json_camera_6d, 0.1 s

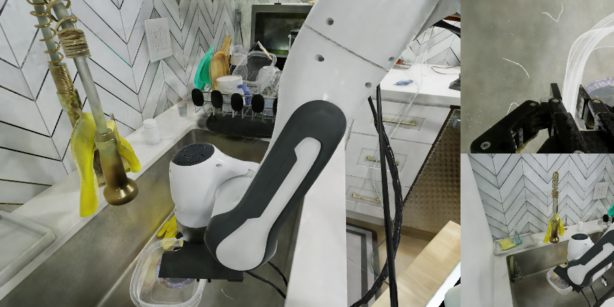R -61 287 580, -1 84 54, -100 -2 2, 18. Camera 618, 0 -84 -54
{"arm": {"position": [-0.061, 0.287, 0.580], "rotation": [-0.027, 0.538, -0.843, -1.000, -0.020, 0.019], "gripper": 0.018}}

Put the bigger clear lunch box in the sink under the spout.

{"arm": {"position": [-0.061, 0.298, 0.587], "rotation": [-0.016, 0.541, -0.841, -1.000, -0.018, 0.008], "gripper": 0.000}}
